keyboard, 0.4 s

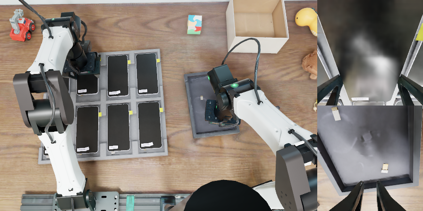R 176 828 240, -3 100 3, 99 3 -14, 19. L -266 840 404, 3 100 -9, 100 -2 7, 76. Camera 885, -2 94 33, 100 2 0

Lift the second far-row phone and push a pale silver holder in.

R> d8 f8 s1 k1 e2 l1 L> x16
